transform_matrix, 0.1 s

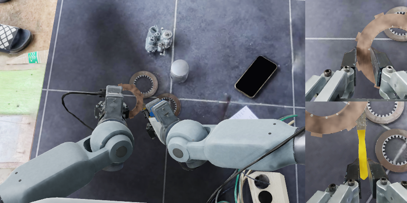R 390 13 80, 38 30 -88, 60 -80 -1, 11. L 429 134 131, 58 14 -80, 4 -99 -15, 18. Camera 105 -7 1187, 30 2 -96, 6 -100 0
right matrix: 0.700 0.604 0.381 0.390 0.527 -0.797 0.295 0.013 0.482 -0.006 -0.876 0.080; gripper: 0.011
left matrix: 0.811 0.043 0.584 0.429 -0.051 -0.988 0.143 0.134 0.583 -0.146 -0.799 0.131; gripper: 0.018

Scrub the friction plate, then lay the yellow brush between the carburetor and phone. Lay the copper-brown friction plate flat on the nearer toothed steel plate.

right matrix: 0.723 0.572 0.387 0.396 0.504 -0.820 0.271 -0.018 0.473 0.000 -0.881 0.073; gripper: 0.005
left matrix: 0.816 0.066 0.574 0.434 -0.029 -0.987 0.155 0.131 0.577 -0.143 -0.804 0.135; gripper: 0.000
